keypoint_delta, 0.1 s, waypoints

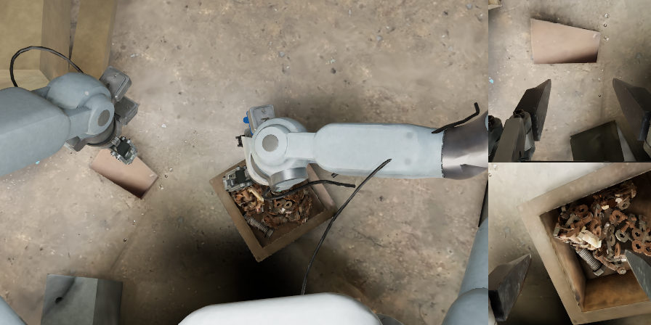R 15 1298 240, -14 99 -3, 96 15 22, 83. L -243 1236 292, 0 100 -1, 86 -1 -52, 56. Camera 1450, 0 98 21, 100 0 0

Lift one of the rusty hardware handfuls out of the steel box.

R496503497501498503493500494 L500500500495500503502500498
